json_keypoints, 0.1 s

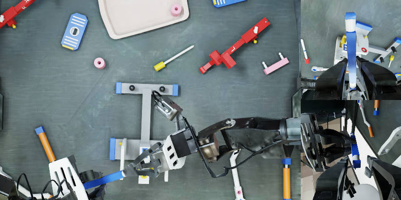R -114 35 176, -32 89 -32, 8 -31 -95, 31. L -145 100 161, 10 -31 -95, 94 35 -1, 14. Camera 3 6 871, 3 -2 -100, 0 -100 2
{"right": {"points": [-76.2, -72.5, 214.7, -116.0, 42.6, 200.1, -112.2, 26.6, 151.9]}, "left": {"points": [-157.9, 136.5, 274.2, -129.5, 105.6, 160.5, -161.0, 93.8, 160.8]}}

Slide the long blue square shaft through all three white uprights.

{"right": {"points": [-80.6, -71.1, 214.7, -121.7, 43.5, 200.4, -117.2, 28.1, 152.7]}, "left": {"points": [-158.0, 136.3, 274.2, -135.9, 103.2, 160.5, -154.6, 96.1, 160.7]}}
